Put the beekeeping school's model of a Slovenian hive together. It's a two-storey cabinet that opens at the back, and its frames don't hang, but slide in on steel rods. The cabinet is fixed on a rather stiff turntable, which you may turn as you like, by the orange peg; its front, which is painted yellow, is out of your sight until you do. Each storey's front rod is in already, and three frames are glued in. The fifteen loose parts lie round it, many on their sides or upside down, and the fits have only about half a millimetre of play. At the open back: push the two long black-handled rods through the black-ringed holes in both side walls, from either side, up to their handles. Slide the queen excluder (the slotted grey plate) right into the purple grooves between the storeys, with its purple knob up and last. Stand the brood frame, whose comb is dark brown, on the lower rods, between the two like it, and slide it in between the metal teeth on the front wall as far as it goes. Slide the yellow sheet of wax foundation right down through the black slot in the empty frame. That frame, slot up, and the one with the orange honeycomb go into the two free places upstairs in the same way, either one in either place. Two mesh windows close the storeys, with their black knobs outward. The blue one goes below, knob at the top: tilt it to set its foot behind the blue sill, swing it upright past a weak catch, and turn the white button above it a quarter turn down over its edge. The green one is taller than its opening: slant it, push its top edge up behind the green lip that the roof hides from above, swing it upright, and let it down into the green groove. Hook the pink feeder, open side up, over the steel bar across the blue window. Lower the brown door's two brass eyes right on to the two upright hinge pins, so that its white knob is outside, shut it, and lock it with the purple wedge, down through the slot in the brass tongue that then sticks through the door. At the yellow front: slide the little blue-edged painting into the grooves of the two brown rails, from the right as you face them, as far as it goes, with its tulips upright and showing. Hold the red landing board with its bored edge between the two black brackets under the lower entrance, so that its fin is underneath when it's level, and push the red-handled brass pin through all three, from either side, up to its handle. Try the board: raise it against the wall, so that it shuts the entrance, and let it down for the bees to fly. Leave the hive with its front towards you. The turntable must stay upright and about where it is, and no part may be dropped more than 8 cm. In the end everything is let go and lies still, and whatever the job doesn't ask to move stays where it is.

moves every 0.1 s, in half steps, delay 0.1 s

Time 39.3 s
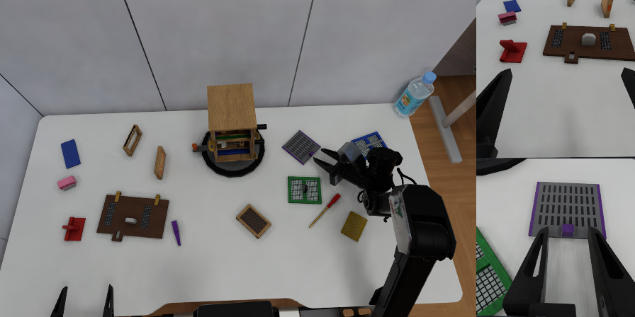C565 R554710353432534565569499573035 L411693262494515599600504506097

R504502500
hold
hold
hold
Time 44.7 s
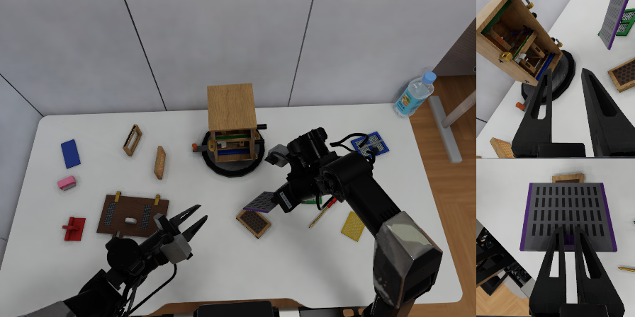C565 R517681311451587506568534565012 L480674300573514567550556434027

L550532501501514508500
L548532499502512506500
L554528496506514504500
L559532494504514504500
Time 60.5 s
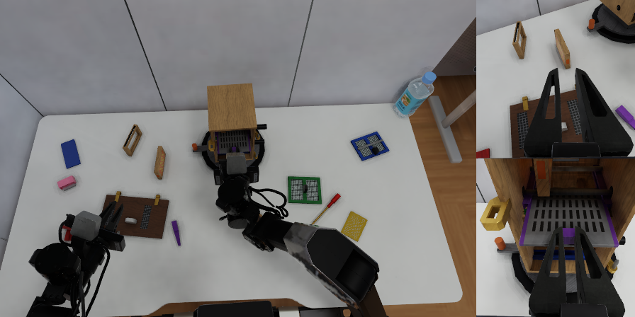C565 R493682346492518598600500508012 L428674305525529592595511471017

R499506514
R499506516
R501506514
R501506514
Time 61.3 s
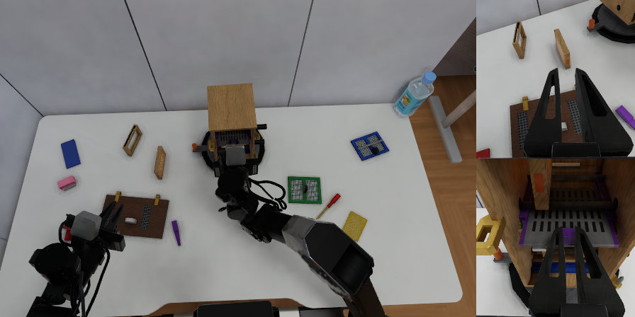C565 R493682350492518598600500508012 L428674305525529592595511471017

R501506514
R501506514
R501506514
R501506514
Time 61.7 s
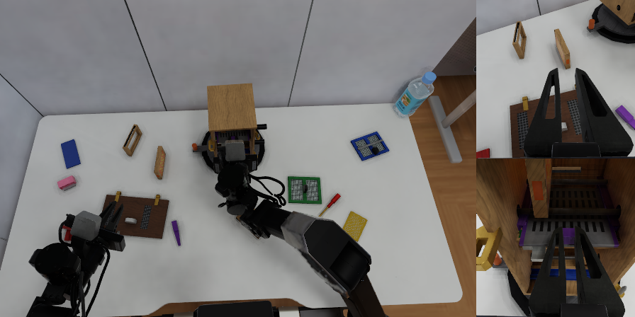C565 R492682353492518598600500508012 L428674305525529592595511471017

R501506514
R499506514
R499506514
R499506510
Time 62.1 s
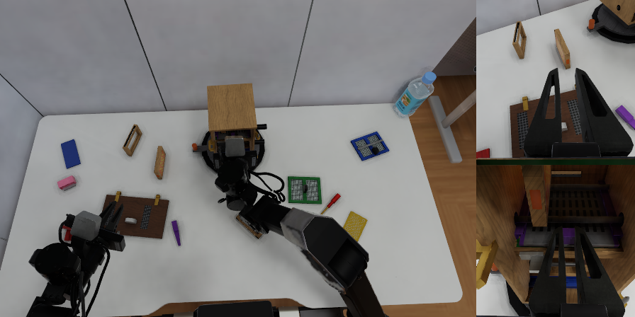C565 R492682356492518598600500508012 L428674305525529592595511471017

R501506508
R501504510
R501502512
R501502508
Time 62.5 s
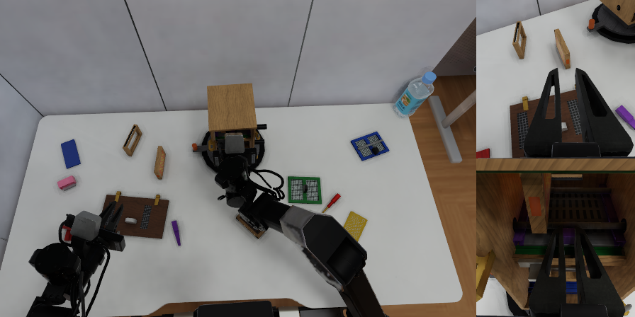C565 R492682357492518598600500508012 L428674305525529592595511471017

R500502504
R500500500
hold
hold
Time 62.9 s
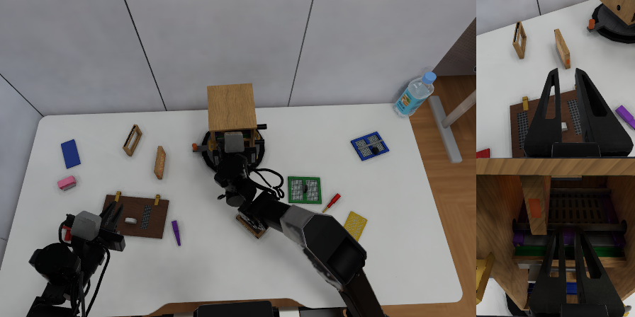C565 R492682357492518598600499508012 L428674305525529592595511471017

hold
R500500500500500500514
R500500500500500500512
R500500500500500500509
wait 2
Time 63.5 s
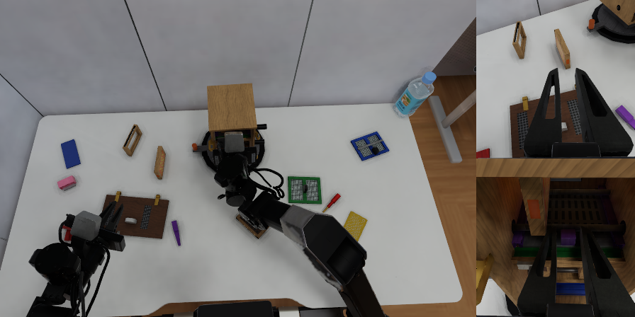C565 R492682357493518598600499508022 L428674305525529592595511471017

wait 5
R499498478
R499494454
R502492432496496498500
R505490424492494497500
R515506431484488493540
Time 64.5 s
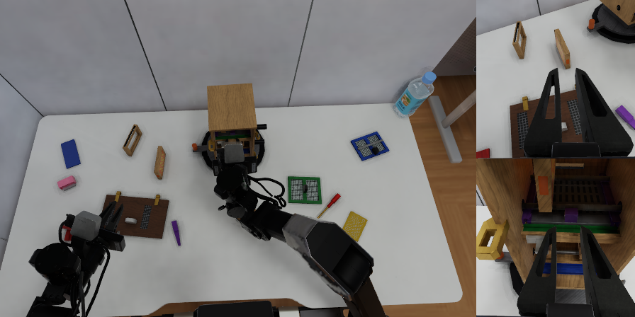C565 R493681347490521597599499510022 L428674305525529592595511471017

R514524439477480488540
R521534449473480486540
R525534458473482486522
R525532460473480486509
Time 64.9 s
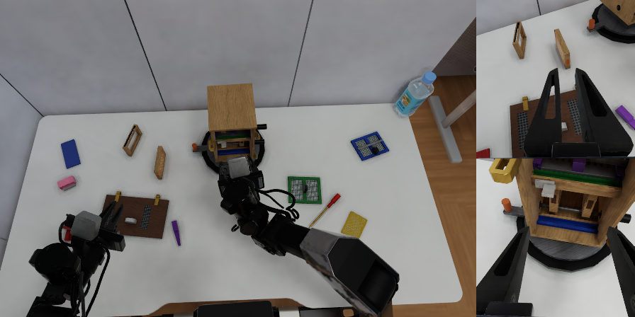C565 R495688335477542588596493529077 L428674305525529592595511471017

R523532457473478484500
R523532457473480486500
R521534457473480486500
R521534457475480486500
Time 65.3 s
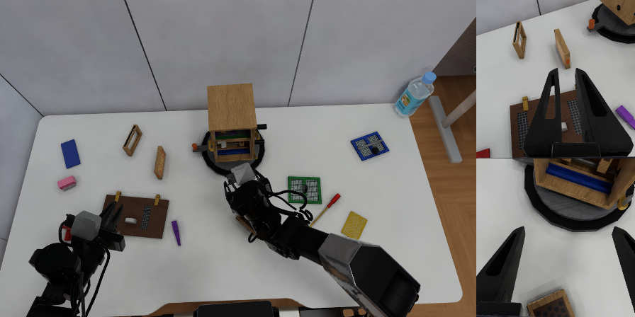C565 R497694327469558575590492544077 L428674305525529592595511471017

R521534457475480486500
R521530459475480486500
R519528461475480488500
R516526465477482488500
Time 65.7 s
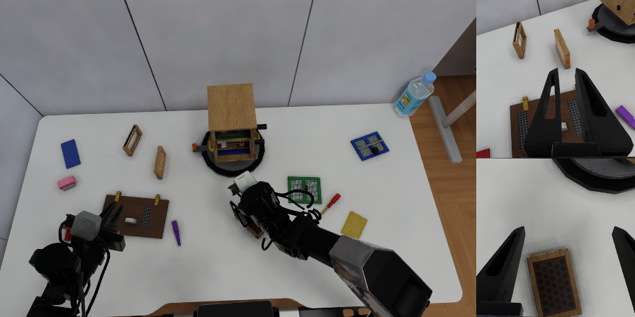C565 R500701318463574557580494559077 L428674305525529592595511471017

R514522473481486491500
R511518479485488491500
R509510489492494493500
R507508490492496495500
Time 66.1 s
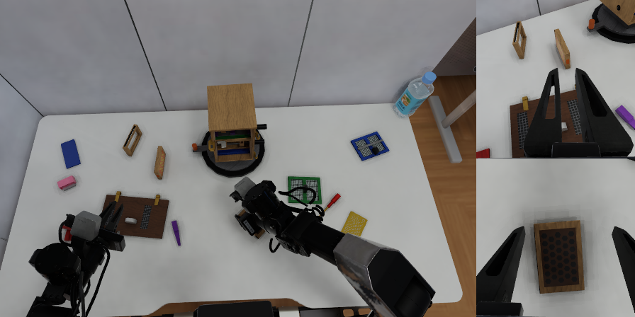C565 R502704313463581545574497567077 L428674305525529592595511471017

R507510488492494495500
R507512488492494495500
R507512490492494495500
R507512490492494495500
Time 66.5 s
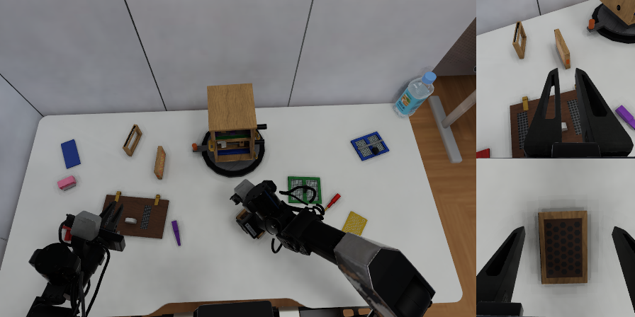C565 R503706310463584538571499571077 L428674305525529592595511471017

R507512490492496495500
R507510492494496496500
R504506498
R504502502
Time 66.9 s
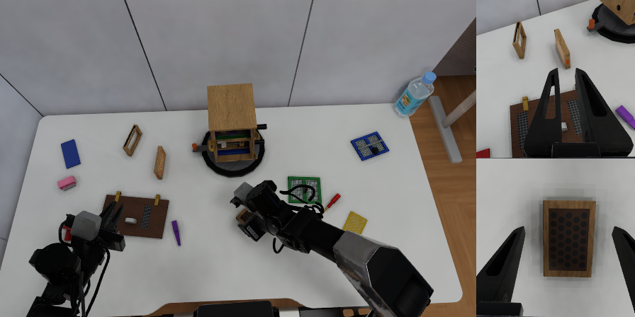C565 R504708308463586534568500573077 L428674305525529592595511471017

hold
hold
R498518506500502500493
R493538510500502500493
R493546508498502498495
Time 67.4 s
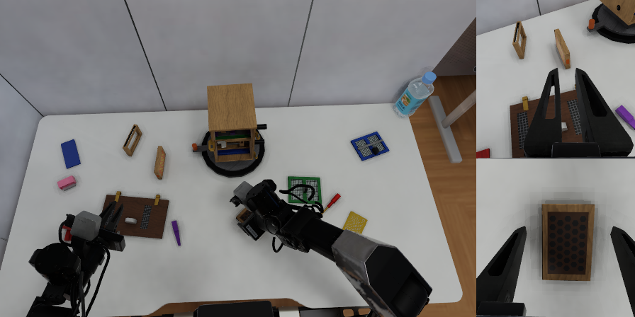C565 R502710310462586535568500573071 L428674305525529592595511471017

R498542506
R496530506
R496524506
R498516504500500498460
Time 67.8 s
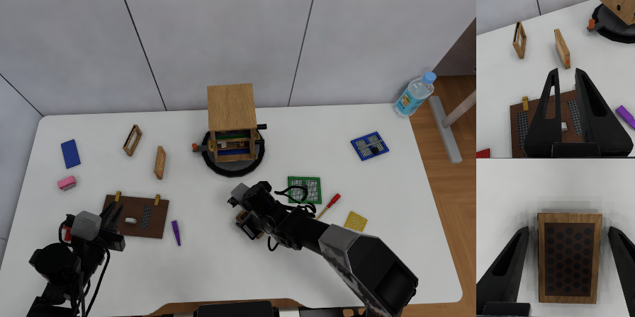C565 R501716311463586534568501573063 L428674305525529592595511471017

R502508502500500498460
R502502500500502500460
R502502500500502500460
R502502500500500500460
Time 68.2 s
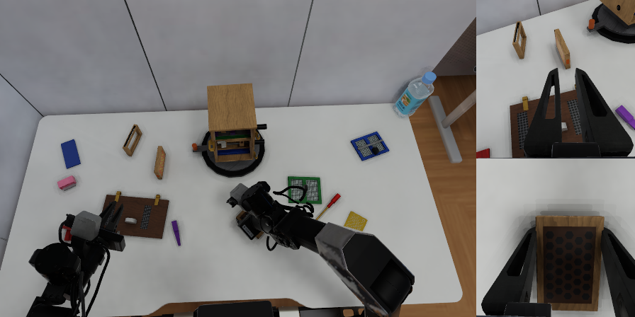C565 R501717311463587534569501573054 L428674305525529592595511471017

R502502500500500500460
R502494500
R502486500
R502468498
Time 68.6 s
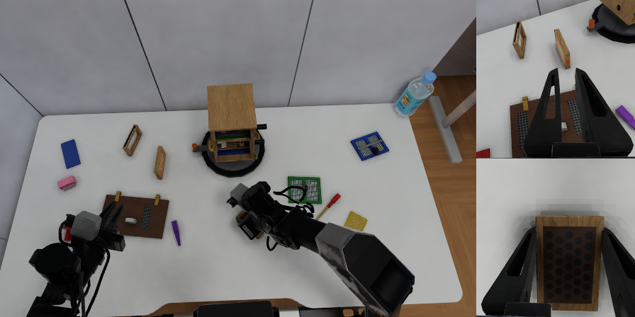C565 R502717311464587533569501573054 L428674305525529592595511471017

R500454500
R496462504
R496480504
R498494500
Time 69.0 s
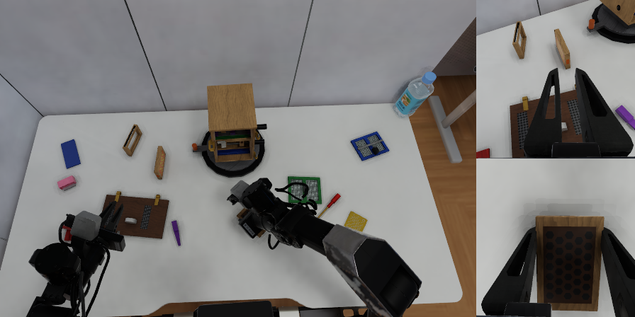C565 R502711311464587534569501573054 L428674305525529592595511471017

hold
hold
hold
hold
hold
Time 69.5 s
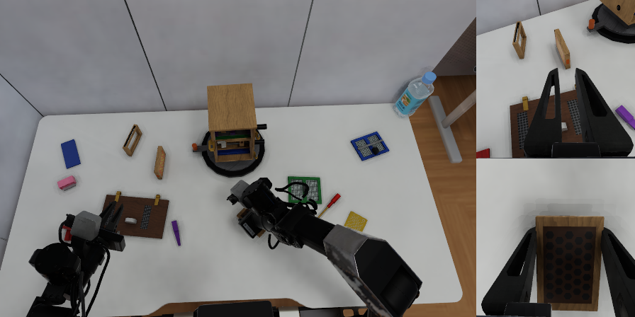C565 R502711311464587534569501573054 L428674305525529592595511471017

hold
R494476506497508510490
R487450511495518520490
R479442521496522530490
R476446525498522534490
R480460525496522532490
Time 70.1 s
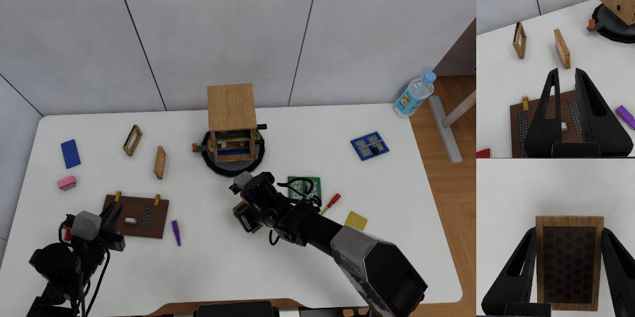C565 R497701314453580536578519560054 L428674305525529592595511471017

R481464521494522532490
R483464519492522532490
R483466517492522530490
R485468519494522530490
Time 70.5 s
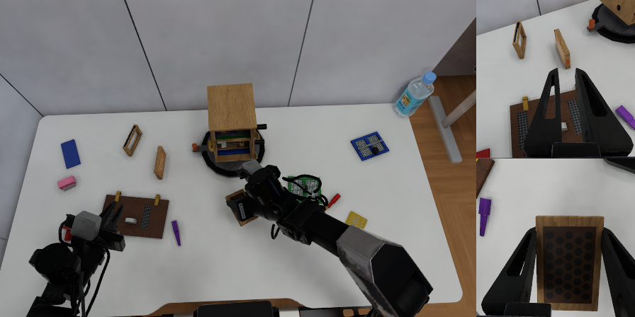C565 R494695318444572540581537546054 L428674305525529592595511471017

R483466519494522530490
R483466517494522530490
R479464515494522530490
R481468513494518526490 L530496500499498490519
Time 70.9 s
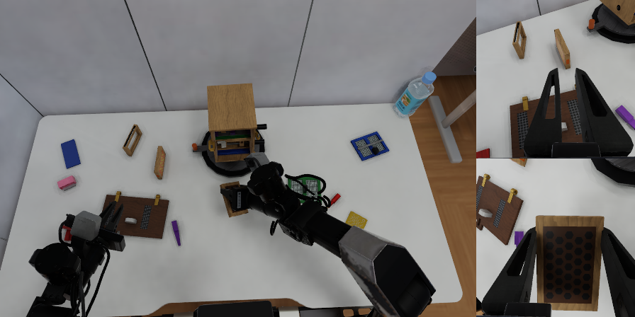C565 R490689321437562547577557529054 L428674305525529592595511471017

R483472511497514522490 L560494500499498480519
R485476511497514520490 L582492497499504478510
R483476511497514520490 L584496495499504478500
R483476511497514522490 L586496496499504478500
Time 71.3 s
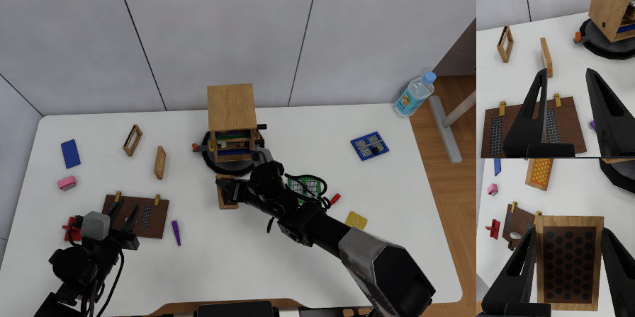C565 R487683324434554552570569518054 L439672305525525594597496475035

R485478511497514520490 L584496497499504478500
R485478511497514520490 L584498497497504480500
R483476511495514522490 L584496497497504480500
R483474511497514520490 L582498497499504480500
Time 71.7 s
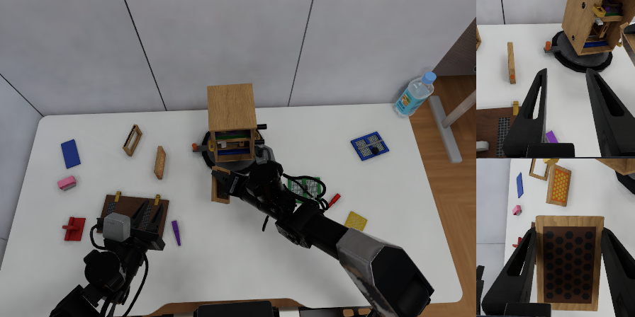C565 R485678327432545558560580508054 L454670304529520594595480475035

R485474511497514518490 L580500501499502480500
R485476509497512518490 L574502503497500482500
R487480509499510516490 L566504502497502486500
R490486507499508512490 L554504501499502490500
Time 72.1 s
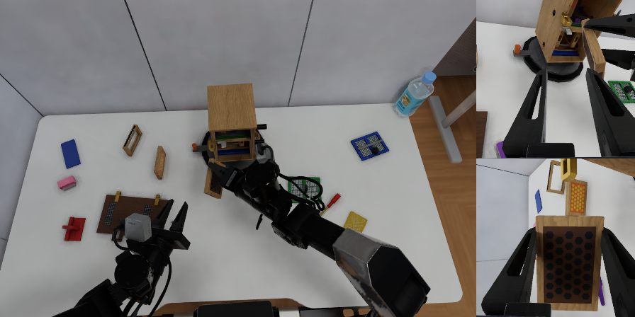C565 R482674329433539564550587500054 L468668304531515594591465476035

R492492503499504508490 L536504502
R492488503499506510490 L525506510498500498500
R494486506497508510490 L517506517
R492488505497506508490 L513506519500500498500
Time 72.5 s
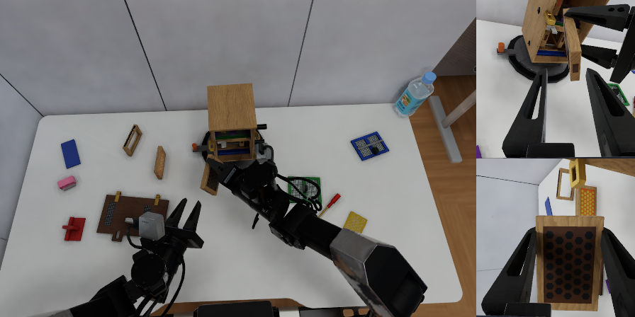C565 R481672330434536566545589496054 L472668305531515594590463476035

R494490506499506508490 L511506517
R494492504499504508490 L511506517
R494492504499504508490 L511504517498500498500
R494492504498506506490 L509504517
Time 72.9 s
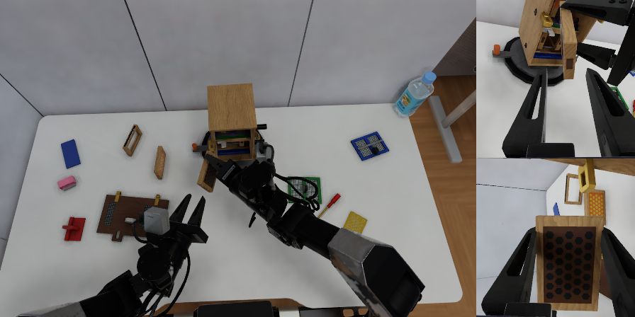C565 R481671331435533568540592494054 L474669308532515594589462476035

R496492502500504506490 L507504512
R496494500 L506504506
L504504504
hold
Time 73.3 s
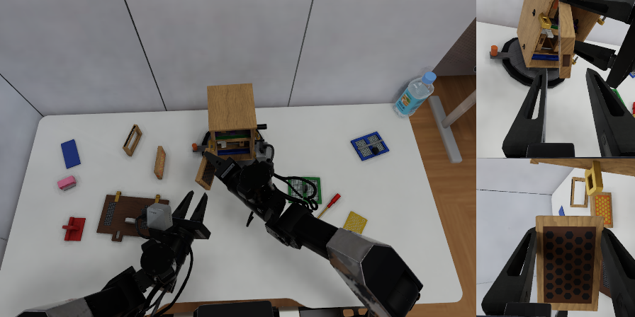C565 R480669332435531569537593493054 L474669309532515594589462476035

hold
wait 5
L503500512502500500493
L507502520502500502493
L507506520502500504495
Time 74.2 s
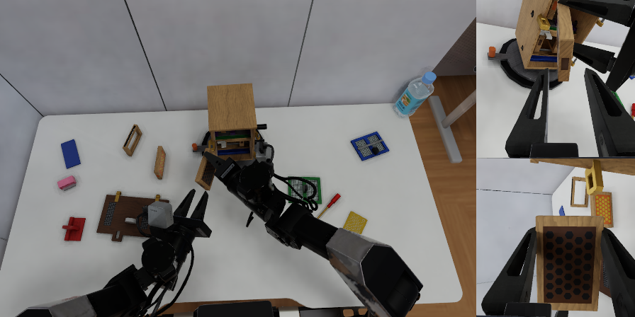C565 R480669332435531569537593493054 L475669311532514594589462476029

L505506516
L505506516
L505504514
L505504514
